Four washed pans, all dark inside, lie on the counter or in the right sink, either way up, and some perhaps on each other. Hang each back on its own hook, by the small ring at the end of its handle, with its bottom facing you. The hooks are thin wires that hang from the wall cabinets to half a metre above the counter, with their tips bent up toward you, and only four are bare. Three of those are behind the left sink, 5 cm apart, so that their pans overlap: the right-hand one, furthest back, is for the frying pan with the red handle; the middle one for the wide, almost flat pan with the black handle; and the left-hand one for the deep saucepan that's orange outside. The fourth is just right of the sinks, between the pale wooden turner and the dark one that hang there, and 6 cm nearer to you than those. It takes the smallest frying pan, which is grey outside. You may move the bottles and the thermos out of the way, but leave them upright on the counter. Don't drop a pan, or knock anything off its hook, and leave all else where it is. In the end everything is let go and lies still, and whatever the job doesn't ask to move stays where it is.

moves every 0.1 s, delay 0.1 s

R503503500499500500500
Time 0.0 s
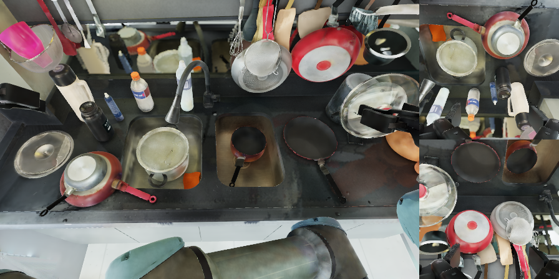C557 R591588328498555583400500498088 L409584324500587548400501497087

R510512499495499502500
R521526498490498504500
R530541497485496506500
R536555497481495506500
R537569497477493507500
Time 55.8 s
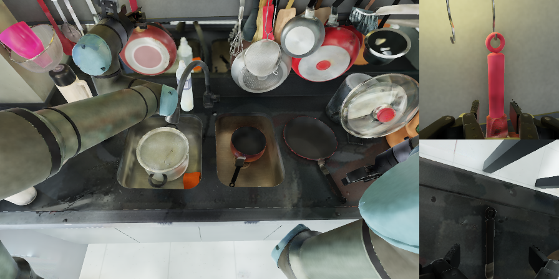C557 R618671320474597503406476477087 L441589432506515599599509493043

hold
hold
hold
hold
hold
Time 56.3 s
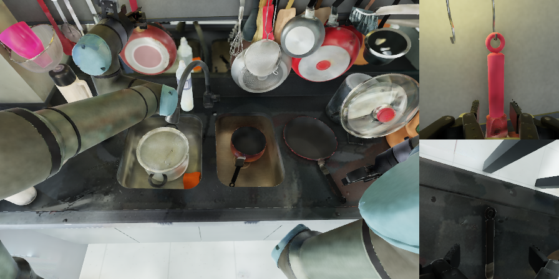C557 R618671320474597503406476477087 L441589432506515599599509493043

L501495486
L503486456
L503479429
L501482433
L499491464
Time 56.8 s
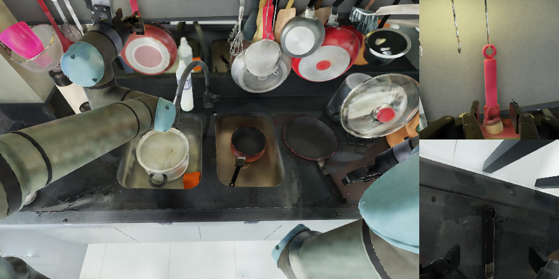C557 R618671320474597503406476477087 L442584416506515599599509493043

L499497490
hold
hold
hold
hold
R499506500500500500460
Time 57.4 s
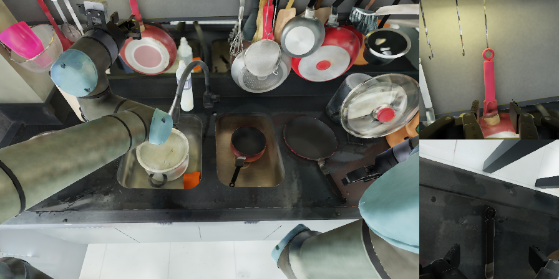C557 R618671320474597503406476477087 L442583410506515599599509493043

R498511500501500500460
R498516500501499500460
R498516500501499501463
R498517499501500501478
R498515499501500501487
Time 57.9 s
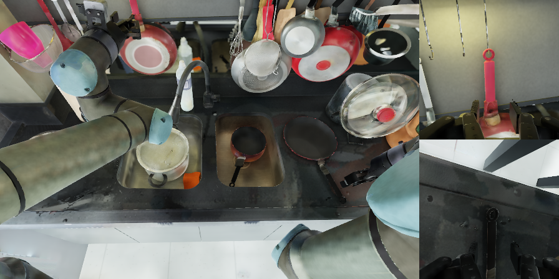C557 R618676320474596504406475476039 L442583410506515599599509493043

R498514500
R499512500
R499509500
R498508500
R498508500
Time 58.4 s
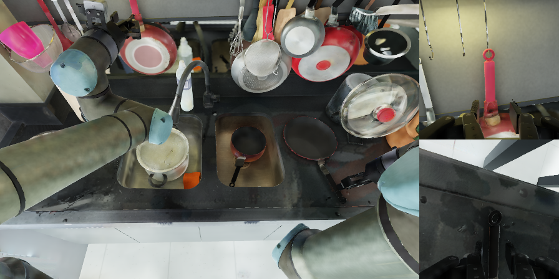C557 R617682320473596505406475476033 L442583410506515599599509493043

R497509500
R497508500
R497507501
R498506501
R498506501
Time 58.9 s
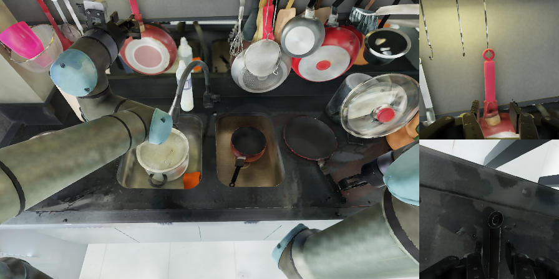C557 R616685320473596505406475476033 L442583410506515599599509493043

R498505500
R498505500
R499504500
R498504500
R498503500
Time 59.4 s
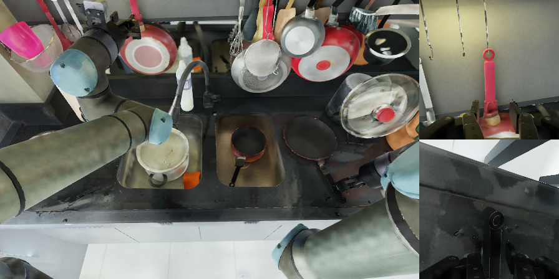C557 R616687320473596505406475476033 L442583410506515599599509493043

R498503500
R499503500
R499504500
R499504500
R499503500
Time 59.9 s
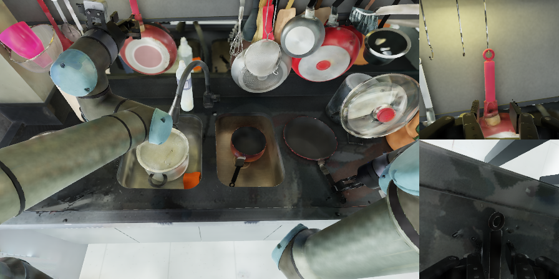C557 R615688320473596505406475476033 L442583410506515599599509493043

R499502500
R499502500
R498503500
R498503501
R499503501
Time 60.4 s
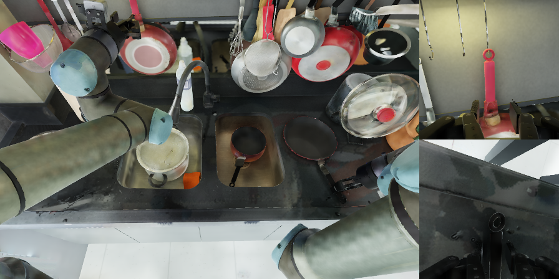C557 R615689320473596505406475476033 L442583410506515599599509493043

R499502500
R500502500
hold
hold
R500500500500500500467
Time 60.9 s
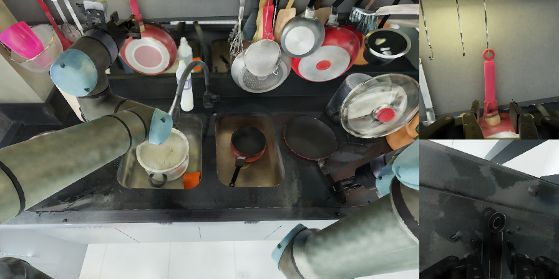C557 R615690320473596505406475476033 L442583410506515599599509493043

R500500500500500500467
R500500500500500500469
R500500500500500500484
R500500500500500500484
R500500500500500500484
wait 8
R500494499498500499490
R499488497496500499490
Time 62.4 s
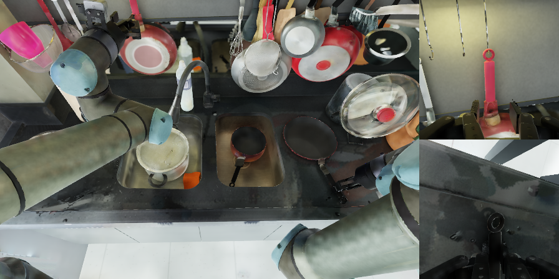C557 R615690320473596504406475476016 L442583410506515599599509493043

R500483496495500499490
R500486497496501499490
R500487498495501499490
R498486497495501499490
R498484497494501499490
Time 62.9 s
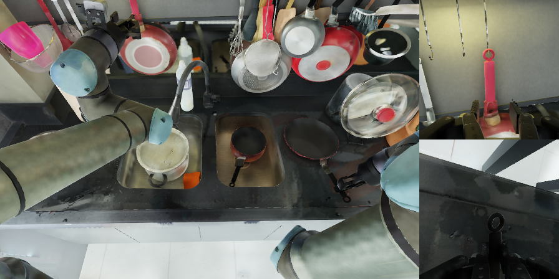C557 R614683318475597496406474479016 L442583410506515599599509493043

R497483496495501498490
R498484497494501498490
R498487497496501499490
R498488498496501499490
R496486497496502499490
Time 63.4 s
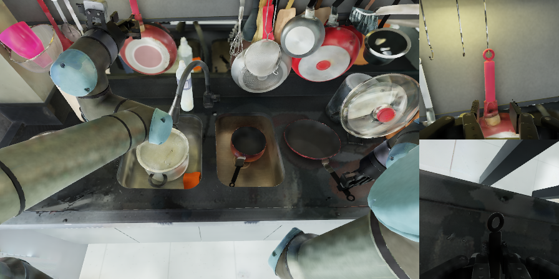C557 R613677316476596489405474483016 L442583410506515599599509493043

R495484497494502499490
R495484497494502499490
R495484497495502499490
R495484497495502499490
R496488498496502499490
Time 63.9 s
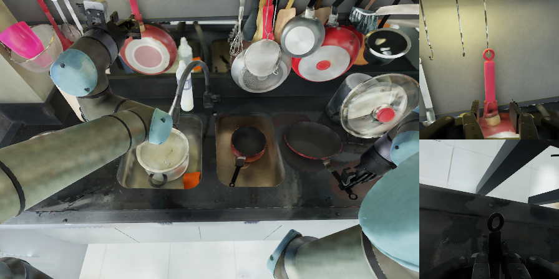C557 R611671315477596482404474488016 L442583410506515599599509493043

R495489499496502499490
R494488498496503500490
R492485499495503500490
R492485499494503499490
R492485499494503499490
